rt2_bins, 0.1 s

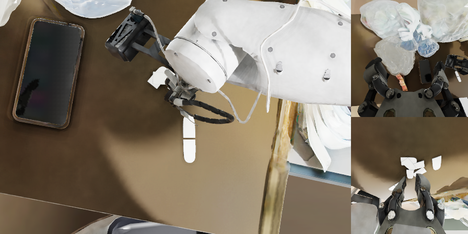R 364 39 26, 3 -3 -100, 79 -62 4, 24. L 455 342 250, 77 -22 -59, -27 -96 1, 120. Camera 157 214 880, 18 -18 -97, -3 -98 18

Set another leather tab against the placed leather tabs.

0 128 128 125 128 128 128 203 128 128 128 128 128 128 0
